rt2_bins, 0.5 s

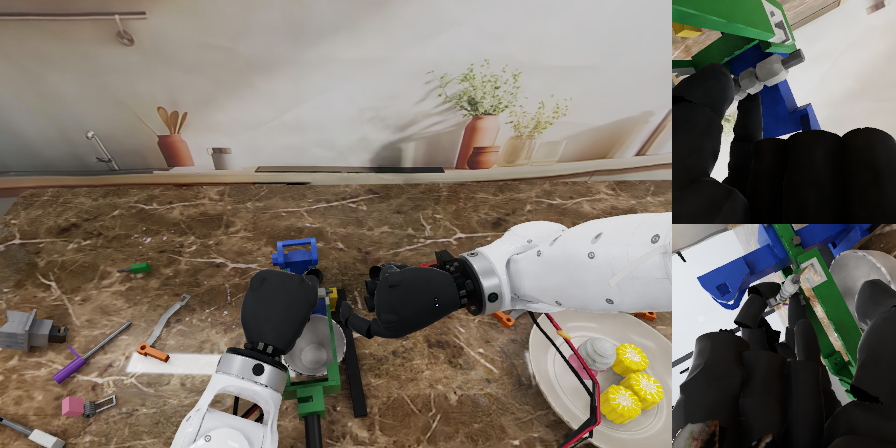R 460 -52 139, 16 47 -87, 21 -87 -44, 40, tips -3 -122 203, 10 -170 195, -25 -133 94, -8 -135 88, 8 -125 80. L 483 34 129, 56 -43 -71, 81 10 58, 11, tips 0 139 195, 6 153 184, -23 131 94, -13 128 84, 4 124 76. Camera 160 -10 625, 69 0 -73, 0 -100 0

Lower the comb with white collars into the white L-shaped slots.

0 128 128 128 128 128 128 146 128 128 128 128 128 128 128 128 128 128 128 128 128 128 128 130 128 125 128 130 125 255 128 128 128 128 128 128 128 128 128 128 128 128 128 128 128
